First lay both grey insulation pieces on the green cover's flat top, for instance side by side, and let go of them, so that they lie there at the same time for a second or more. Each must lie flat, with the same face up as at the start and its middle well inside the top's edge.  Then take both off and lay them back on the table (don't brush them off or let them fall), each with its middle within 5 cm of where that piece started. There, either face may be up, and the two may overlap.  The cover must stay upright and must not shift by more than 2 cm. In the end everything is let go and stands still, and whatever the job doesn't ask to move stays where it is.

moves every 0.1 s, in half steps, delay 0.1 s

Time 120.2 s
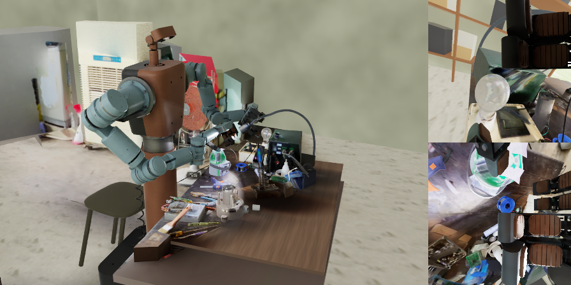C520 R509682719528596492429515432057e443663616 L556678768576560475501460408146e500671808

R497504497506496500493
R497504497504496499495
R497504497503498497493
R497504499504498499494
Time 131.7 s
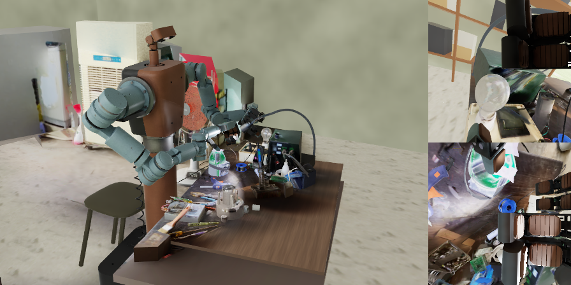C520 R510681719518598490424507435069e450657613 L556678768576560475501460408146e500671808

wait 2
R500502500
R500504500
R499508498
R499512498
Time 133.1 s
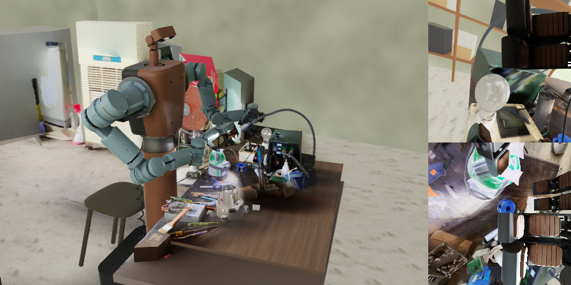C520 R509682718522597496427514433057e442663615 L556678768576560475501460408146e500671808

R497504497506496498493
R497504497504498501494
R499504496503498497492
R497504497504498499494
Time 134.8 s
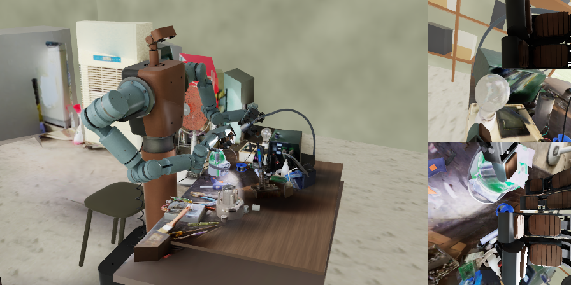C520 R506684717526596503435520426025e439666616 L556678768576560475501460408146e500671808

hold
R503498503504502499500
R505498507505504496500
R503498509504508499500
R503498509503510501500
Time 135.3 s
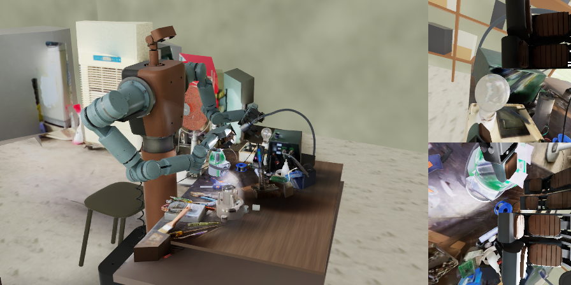C520 R507684718528596504434522428024e437667618 L556678768576560475501460408146e500671808

R505498507501508502504
R505498507500508500500
R501490504500506500500
R499482503
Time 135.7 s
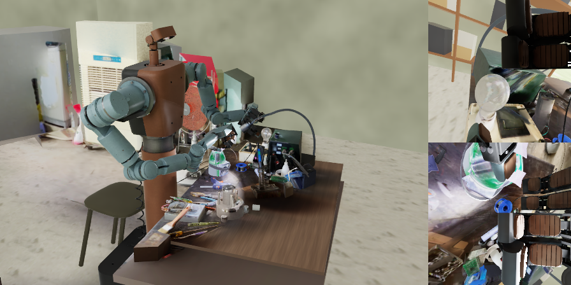C520 R508684719527596502429522433025e436666619 L556678768576560475501460408146e500671808

R503480501486500509528
R503478503473498520527
R511482500481496505528
R516490496493498492519
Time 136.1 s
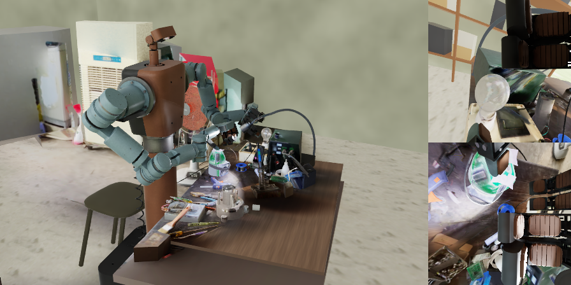C520 R508680720517598492427507432057e449658613 L556678768576560475501460408146e500671808

R503500501500500500507
R499506503
R500504500
R500500500
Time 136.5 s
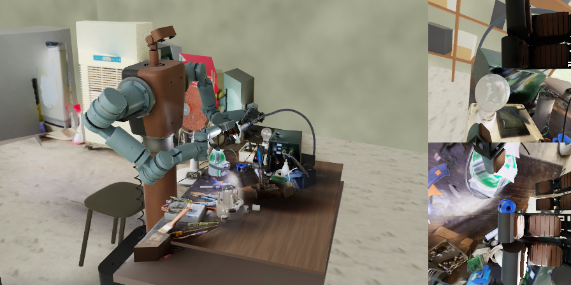C520 R510680719518598490427507432068e451656613 L556678768576560475501460408146e500671808

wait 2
R499502503
R499506503500496500500
R500510500
R502512499
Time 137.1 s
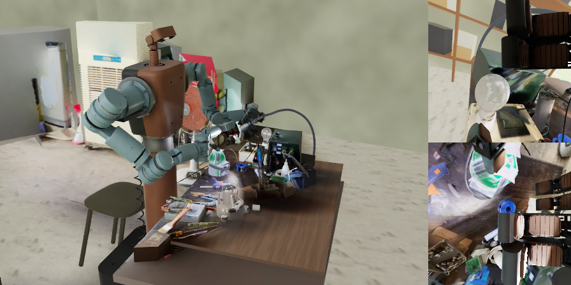C520 R510681719519598490428507431068e450657613 L556678768576560475501460408146e500671808

R499510498
R497506497
R497504497503500497496
R496502495505498496500
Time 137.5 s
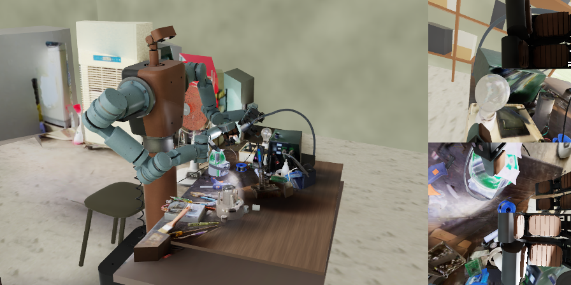C520 R509682719519598492429508430066e448659614 L556678768576560475501460408146e500671808

R494502496506496500494
R496502495508498497495
R496502495507498495493
R495502498508496497494
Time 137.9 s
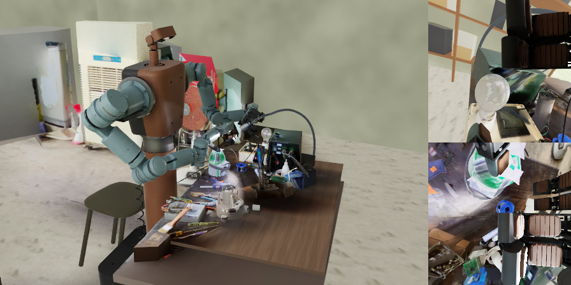C520 R509682718523597497430514429057e444662615 L556678768576560475501460408146e500671808

R495502498506496498492
R495502498504498499495
R497504497504498499493
R497504497504496499494
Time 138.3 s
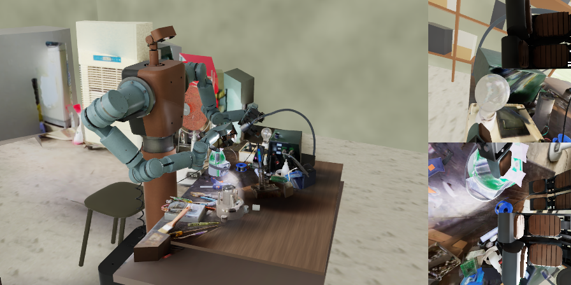C520 R508683718525597501433518428046e440665616 L556678768576560475501460408146e500671808

hold
hold
hold
hold
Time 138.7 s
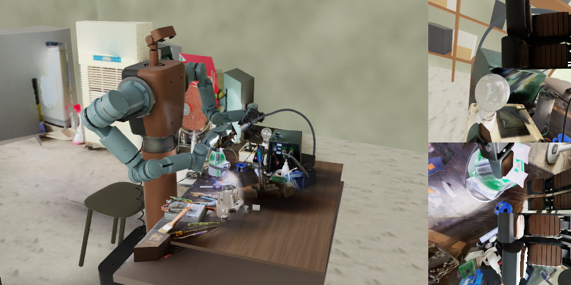C520 R507683717525597503434519428041e440665616 L556678768576560475501460408146e500671808

R500500500502500499500
R499500498503500497500
hold
hold
hold
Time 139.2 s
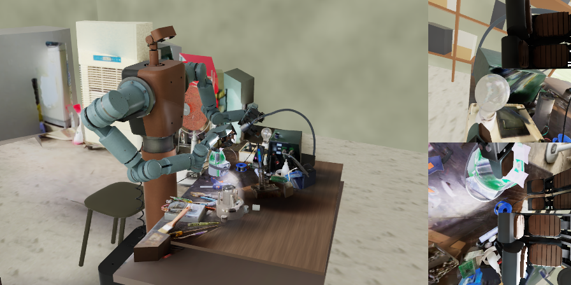C520 R507683717526596504434521428041e439666617 L556678768576560475501460408146e500671808

hold
R497502499498498501495
R497504499495498504495
R499504498496496501492
R497506497499492498493
R501502502501492497489
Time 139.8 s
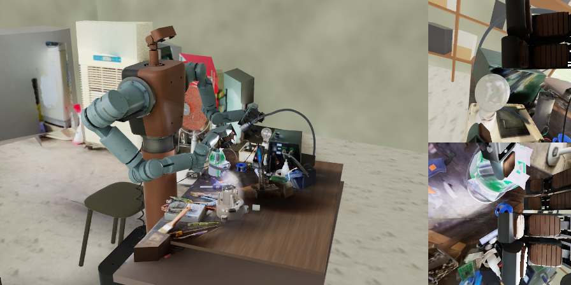C520 R507684717525597503436519426032e440665616 L556678768576560475501460408146e500671808

R505500507503492497491
R506498511502496499488
R509498512501500502490
R509498514500500500488
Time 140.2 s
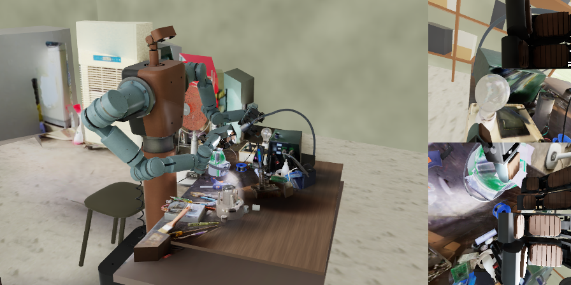C520 R508684718526596505439521423012e442664618 L556678768576560475501460408146e500671808

R508498516500500500489
R503492509
R501486502
R500486500
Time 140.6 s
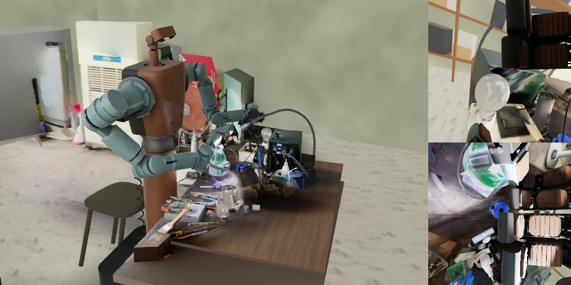C520 R509683720527596505439521424000e443662620 L556678768576560475501460408146e500671808

R500486500
R500492500
hold
Re507496491
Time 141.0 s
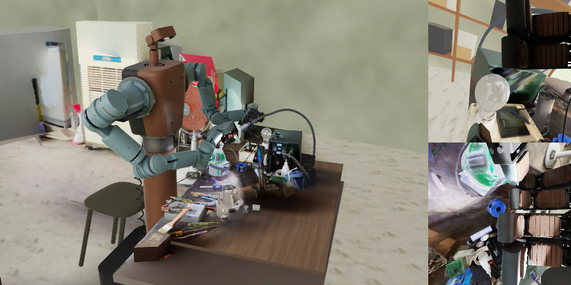C520 R510681721527596505439521424000e444662620 L556678768576560475501460408146e500671808

Re507496491
hold
hold
hold
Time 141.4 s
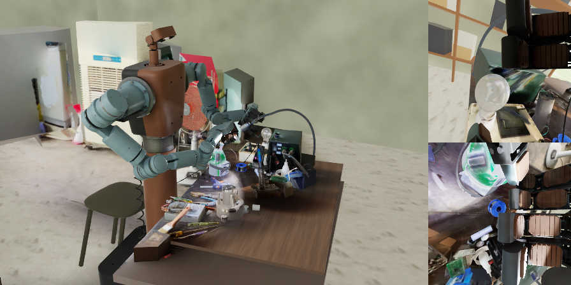C520 R510681721527596505439521424000e444661619 L556678768576560475501460408146e500671808

hold
hold
hold
hold
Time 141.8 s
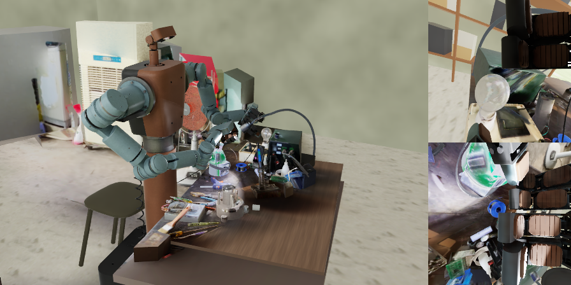C520 R509681721526596505439521423000e444661618 L556678768576560475501460408146e500671808

R488490472
R477478447497502499500
R486484433487520498500
R492490426478534497500
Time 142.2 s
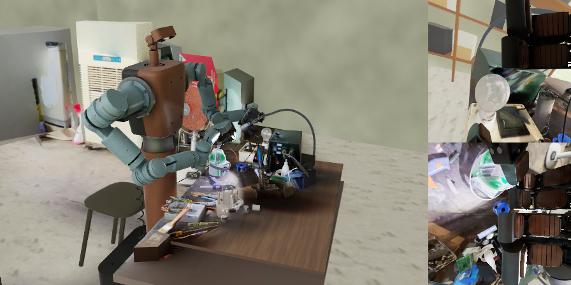C520 R507678713526597502436518426000e445662609 L556678768576560475501460408146e500671808

R503510427481534494500
R513532429483534493500
R525564446497526497500
R538580463507514495500
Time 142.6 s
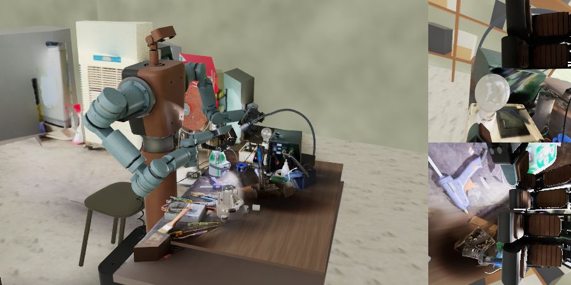C520 R509682698527595483419513443000e446658595 L556678768576560475501460408146e500671808

R516566479508512505500e390574584
R528556494505510509500
R560570495500512506500
R579562512495512510500
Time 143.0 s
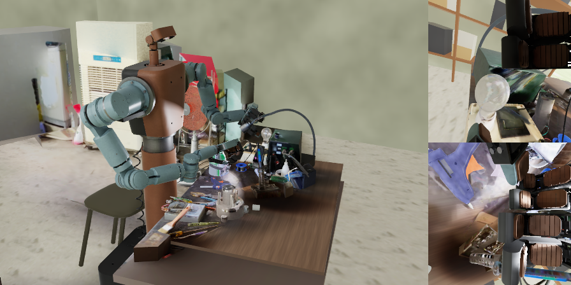C520 R518697693527595482415514450000e428671611 L556678768576560475501460408146e500671808

R589546528488510513500
R573526525486506509500
R548516521491504505500
R524516508
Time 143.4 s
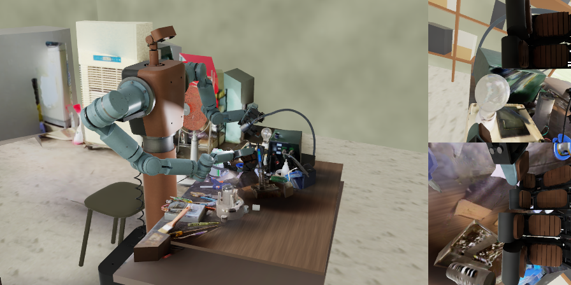C520 R534707697518594472411504455000e438665627 L556678768576560475501460408146e500671808

R502520506
R501516502
R500512500
R498504501501500502514
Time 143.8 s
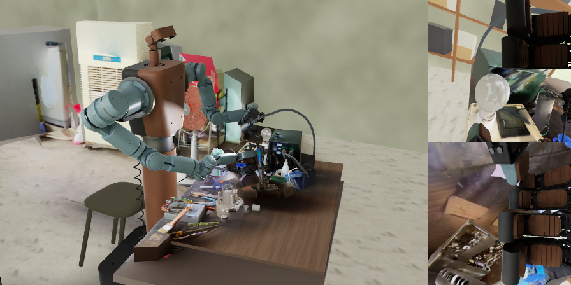C520 R536711697517594472410503456000e439662632 L556678768576560475501460408146e500671808

R498498501501500502506
R502496499500500500505
R500496500
R500494500500500500513
